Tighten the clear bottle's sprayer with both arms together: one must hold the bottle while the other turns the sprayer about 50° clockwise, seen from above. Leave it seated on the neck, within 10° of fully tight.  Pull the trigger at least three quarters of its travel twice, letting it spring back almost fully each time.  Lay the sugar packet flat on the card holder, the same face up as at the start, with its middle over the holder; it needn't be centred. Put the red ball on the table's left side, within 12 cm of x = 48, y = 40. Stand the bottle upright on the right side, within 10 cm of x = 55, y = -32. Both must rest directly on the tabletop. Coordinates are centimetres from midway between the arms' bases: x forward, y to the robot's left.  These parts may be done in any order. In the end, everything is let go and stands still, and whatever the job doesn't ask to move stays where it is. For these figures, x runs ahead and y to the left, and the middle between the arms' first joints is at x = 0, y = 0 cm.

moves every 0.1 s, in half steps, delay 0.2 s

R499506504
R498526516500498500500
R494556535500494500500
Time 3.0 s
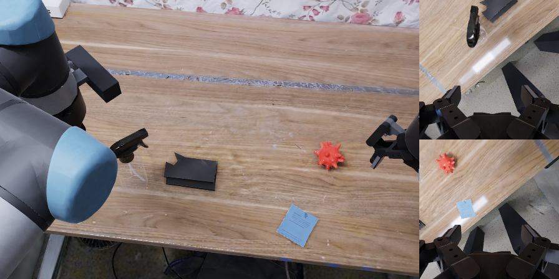C557 R574644323501600500569499428085 L448646336499600502569502427085

R486592550498492502500
R477618557498488502500
R464640555498488502500
R454654548498486500500
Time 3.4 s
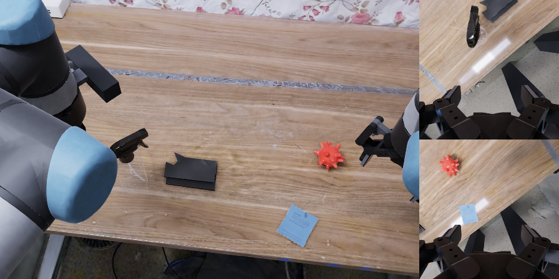C557 R571660332501600501573500431085 L448646336499600502569502427085

R440662536498486502500
R432662520496486502500
R428656503496486502500
R428644489496486500500
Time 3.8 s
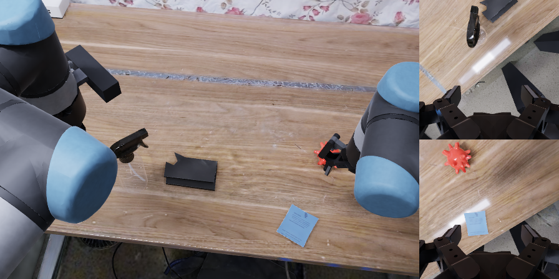C557 R561687339500600501578500438085 L448646336499600502569502427085

R433626478498486500500
R442604473498490500500
R456578471498492500500
R471550477
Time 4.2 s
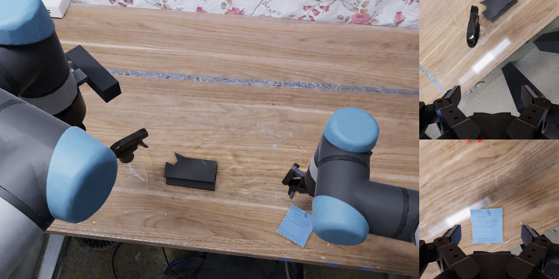C557 R550708337500600501583500444085 L448646336499600502569502427085

R486526486
R495512493
R499508492
R499506492
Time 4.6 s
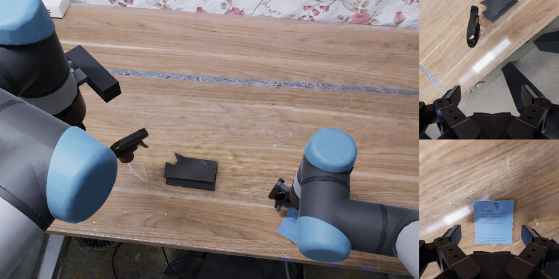C557 R548712335500600501584500445085 L448646336499600502569502427085

R499506494
R499506494
R499506494
R499504494
R500504496
R500504496
R500504496
R500504496
R500504496
R500504496
R500502496
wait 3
R504508500500500500487
R508516501500498500487
R506522501500498500488
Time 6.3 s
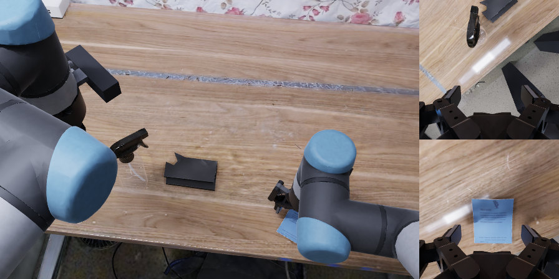C557 R548713334500600500584500445078 L448646336499600502569502427085

R504524500
R502518500
R502514500
R500510500
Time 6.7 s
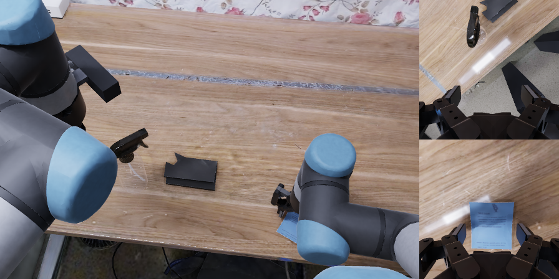C557 R549717335500600500584500446072 L448646336499600502569502427085

R500508498
R500506498
hold
hold
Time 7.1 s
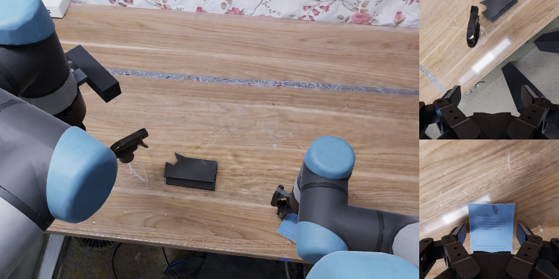C557 R549718335500600500584500446072 L448646336499600502569502427085

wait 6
R500500500500500500490
R500500500500500500490
R500500500500500500492
hold
R500494500
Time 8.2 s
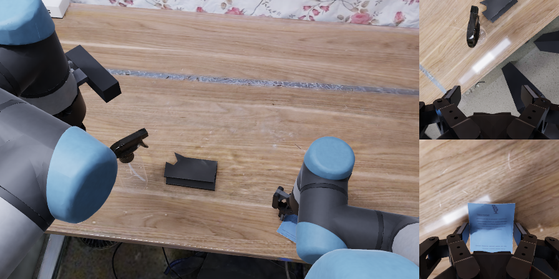C557 R549718334500600500584500446062 L448646336499600502569502427085

R500490500
R500478500
R500468502
R500472504
R500470504
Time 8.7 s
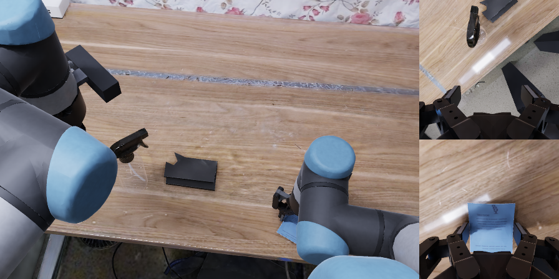C557 R549716334500600499584499446063 L448646336499600502569502427085

R501468506
R501470506
R501482506
R500492504
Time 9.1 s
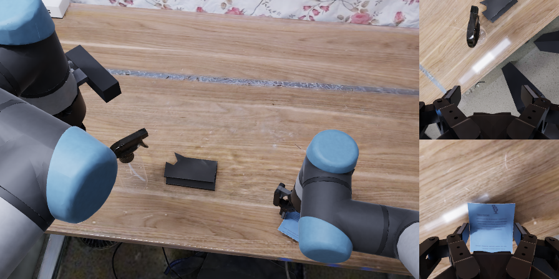C557 R549712334500600499584499446063 L448646336499600502569502427085

R500492504
R500494504
R500494504
R500494504
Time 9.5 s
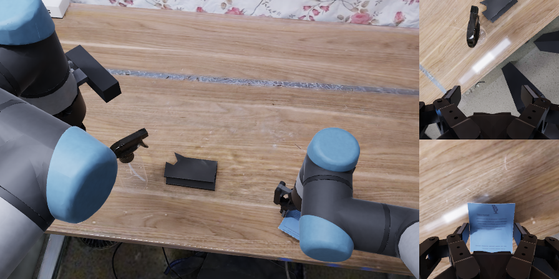C557 R549711334500600500584500446063 L448646336499600502569502427085

R500494502
R500494502
R500494502
R500496502
R500496502
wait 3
R495496509
R477494527500504500500
R448490555500508500500
R415490577498512500500
R384492589498514500500
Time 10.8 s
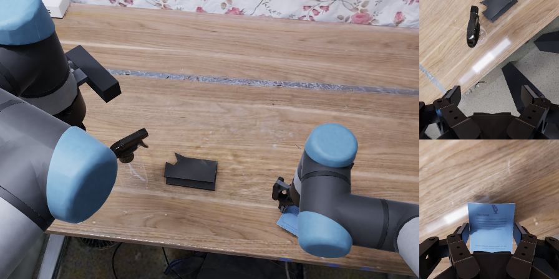C557 R545710339500600501583500444063 L448646336499600502569502427085

R358498590498516500500
R335504585498518500500
R324510572498518500500
R321514554498516500500
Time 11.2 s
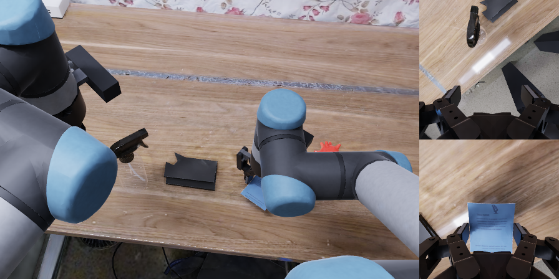C557 R518707357500600501576500435063 L448646336499600502569502427085

R337518534498514500500
R367520518498512500500
R414518509498508500500
R460516501
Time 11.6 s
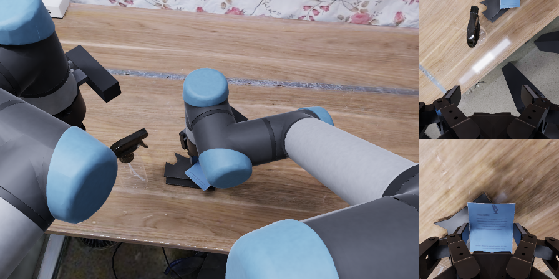C557 R491708364500600501570501429063 L448646336499600502569502427085

R490512497
R498512496
R500512496
R500510496
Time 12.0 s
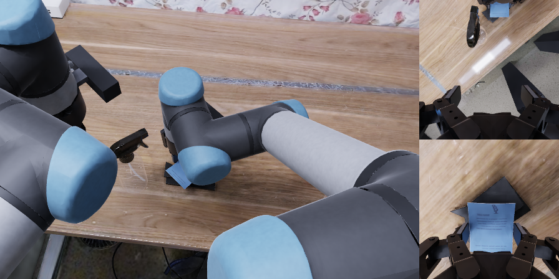C557 R488709364500600501569501428063 L448646336499600502569502427085

R500510496
R500510496
R500510498
R500510498
R500508498
R498506498
R498506498
R500504498
R500504500
R500504500
R500504500
R500504498
R500504498
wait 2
R505508509
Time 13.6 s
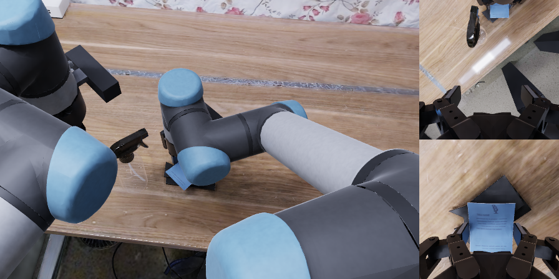C557 R487710364500600500569500428063 L448646336499600502569502427085

R510512517
R510512517
R510512517
R508514517
R508514517
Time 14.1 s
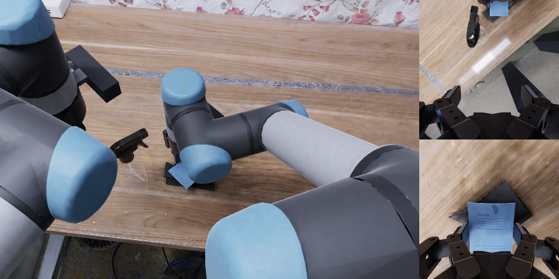C557 R489712366500600500570500428063 L448646336499600502569502427085

R505510511
R503506508
R503504506
R502500504
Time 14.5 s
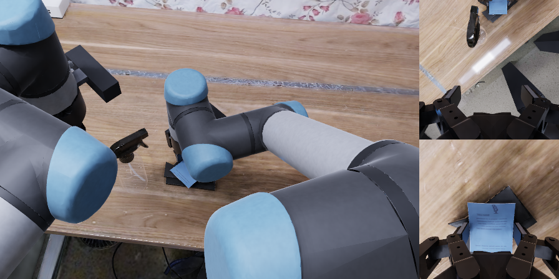C557 R490714367500600500570500428063 L448646336499600502569502427085

R502498504500500500522
R502498504500500500522
R500498504500500500521
R500496504500500500509
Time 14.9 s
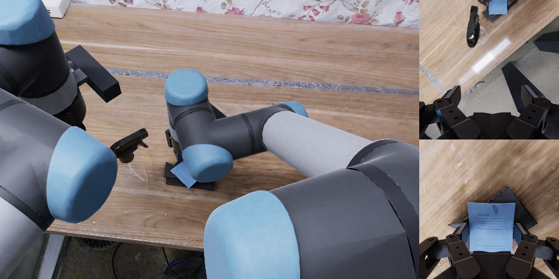C557 R490714367500600500570500428080 L448646336499600502569502427085

R502486504
R502476502
R500466504
R500458504
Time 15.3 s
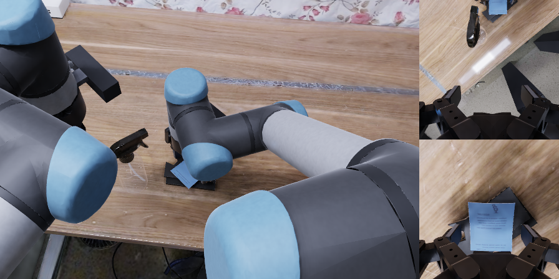C557 R490713367500600499570499428085 L448646336499600502569502427085

R501454506
R501452506
R499464506
R499476506
